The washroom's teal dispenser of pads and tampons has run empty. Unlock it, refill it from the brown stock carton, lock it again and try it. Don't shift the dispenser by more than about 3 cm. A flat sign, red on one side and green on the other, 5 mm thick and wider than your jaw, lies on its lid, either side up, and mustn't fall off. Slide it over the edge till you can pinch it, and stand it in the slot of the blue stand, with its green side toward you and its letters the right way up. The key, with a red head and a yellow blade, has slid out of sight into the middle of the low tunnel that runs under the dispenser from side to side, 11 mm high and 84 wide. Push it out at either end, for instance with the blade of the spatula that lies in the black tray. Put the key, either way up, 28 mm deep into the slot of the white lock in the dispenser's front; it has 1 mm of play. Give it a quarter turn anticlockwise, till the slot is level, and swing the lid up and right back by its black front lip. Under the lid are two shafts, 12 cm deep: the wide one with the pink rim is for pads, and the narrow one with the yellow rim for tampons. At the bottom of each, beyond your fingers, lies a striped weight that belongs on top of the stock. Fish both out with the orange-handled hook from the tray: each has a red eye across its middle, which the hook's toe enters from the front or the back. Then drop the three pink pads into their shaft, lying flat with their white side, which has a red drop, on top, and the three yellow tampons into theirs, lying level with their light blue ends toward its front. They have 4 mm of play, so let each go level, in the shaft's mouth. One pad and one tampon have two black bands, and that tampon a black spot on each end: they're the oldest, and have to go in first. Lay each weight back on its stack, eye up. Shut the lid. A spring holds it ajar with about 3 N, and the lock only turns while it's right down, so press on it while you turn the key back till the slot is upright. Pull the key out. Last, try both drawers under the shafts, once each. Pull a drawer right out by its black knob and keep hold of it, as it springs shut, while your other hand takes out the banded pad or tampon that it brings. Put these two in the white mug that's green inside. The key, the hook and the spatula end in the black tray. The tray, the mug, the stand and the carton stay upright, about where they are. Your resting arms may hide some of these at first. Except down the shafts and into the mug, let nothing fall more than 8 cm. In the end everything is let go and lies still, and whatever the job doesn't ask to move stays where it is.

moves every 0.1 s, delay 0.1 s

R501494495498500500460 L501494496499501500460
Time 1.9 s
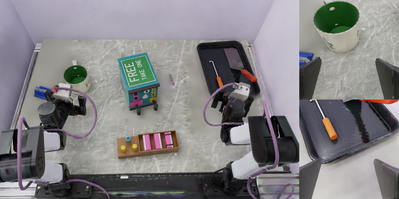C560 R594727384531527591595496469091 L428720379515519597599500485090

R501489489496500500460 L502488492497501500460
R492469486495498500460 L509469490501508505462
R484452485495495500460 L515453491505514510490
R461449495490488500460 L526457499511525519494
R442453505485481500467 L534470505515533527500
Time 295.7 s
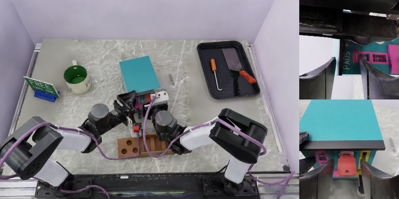C560 R506710374470508595595500530046 L494705370578512561509595470039

L497524494492501505500
L498524493492501505500
L498524493492501505500
L498524493492501505500
L497524494492501505500
L497524494492501505500
L497524494492501505500
L498524493492501505500
R500500500500500501460 L498524493492501505500
R500500500500500501460 L498524493492501505500
R500500500500500501466 L497524494492501505500
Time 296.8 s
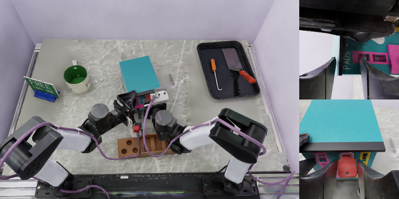C560 R506710374470508595595500530031 L494705370578512561509595470039

R500500500500500501473 L497524494492501505500
R498500499498499504473 L497524494492501505500
R497501499497499507473 L498524493492501505500
R496500500491498520490 L498524493492501505500
R495500501486497531490 L498524493492501505500
R495496502483496544490 L497524494492501505500
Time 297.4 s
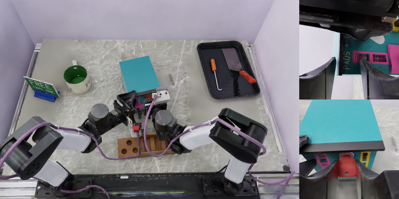C560 R506710374471508595596507528027 L494705370578512561509595470039

R495493502482494552490 L497524494492501505500
R496492502482495557490 L497524493492501505500
R497491502483495559490 L498524493492501505500
R497490502483496560490 L498524493492501505500
R498490503483497561490 L497525493492501505500
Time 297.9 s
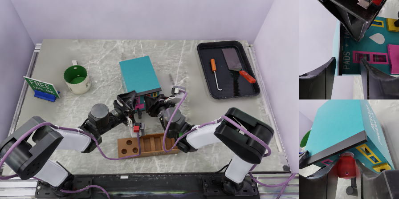C560 R506711374465509593576562522027 L494705370578512561509595470039

R499489503482499561490 L497524494492501505500
R500489503482499561490 L497524494492501505500
R501491503483500556490 L497524493492501505500
R502494503484500552490 L498524493492501505500
R502497503487501539490 L498524493492501505500
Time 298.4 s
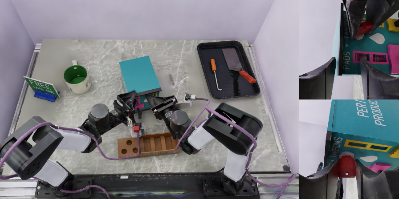C560 R506711374461505592522598504027 L494705370578512561509595470039

R502499503490500526490 L497524493492501505500
R501499503494500514490 L497524494492501505500
R500499502497500507490 L497524494492501505500
R500499501500500501490 L497524493492501505500
R501500500501500497490 L498524493492501505500
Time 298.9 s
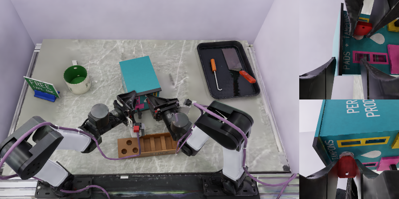C560 R506711374460504592497600494027 L494705370578512561509595470039

R501499500502500496490 L498524493492501505500
R501499499502499495490 L498524493492501505500
R501499499501499496490 L497524494492501505500
R501499499501500496490 L497524494492501505500
R501499499501500497490 L497524494492501505500
